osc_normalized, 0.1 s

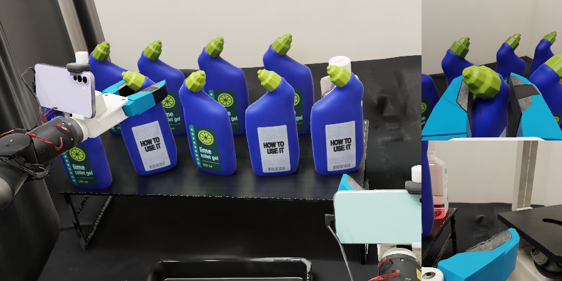R 508 -304 236, 99 -13 0, -13 -99 -3, 141. L 683 119 345, 86 -50 -11, -50 -86 3, 50. Camera -268 -199 883, 80 19 -57, 12 -98 -16

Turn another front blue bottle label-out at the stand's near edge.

[0.000, 0.000, 0.000, 0.000, 0.000, 0.000, -1.00, 0.006, 0.044, -0.001, -0.004, 0.006, 0.160, 0.88]
